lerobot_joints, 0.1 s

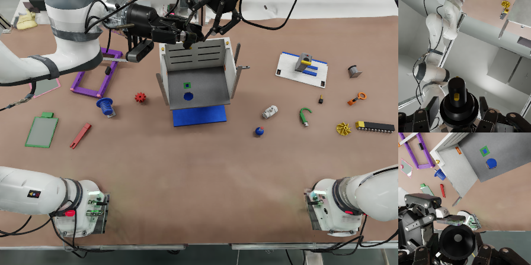R joints 22 7 22 -84 36 104 61, 378 29 533, -26 59 -76, -43 -78 -45, 52. L joints -10 -7 -19 -123 -94 101 -89, 376 31 527, -24 -97 -3, 88 -20 -44, 58. Camera -51 23 935, 35 0 -94, 0 -100 -1
{"right_j1.pos": 21.6, "right_j2.pos": 7.3, "right_j3.pos": 21.9, "right_j4.pos": -83.7, "right_j5.pos": 35.7, "right_j6.pos": 103.8, "right_j7.pos": 60.6, "right_grip.pos": 60, "left_j1.pos": -10.1, "left_j2.pos": -7.4, "left_j3.pos": -19.3, "left_j4.pos": -123.1, "left_j5.pos": -93.7, "left_j6.pos": 100.8, "left_j7.pos": -89.0, "left_grip.pos": 67}

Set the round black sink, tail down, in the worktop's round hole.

{"right_j1.pos": 21.6, "right_j2.pos": 7.3, "right_j3.pos": 22.0, "right_j4.pos": -83.9, "right_j5.pos": 35.8, "right_j6.pos": 104.2, "right_j7.pos": 60.4, "right_grip.pos": 13, "left_j1.pos": -9.9, "left_j2.pos": -7.2, "left_j3.pos": -19.4, "left_j4.pos": -123.0, "left_j5.pos": -93.8, "left_j6.pos": 100.6, "left_j7.pos": -89.4, "left_grip.pos": 76}
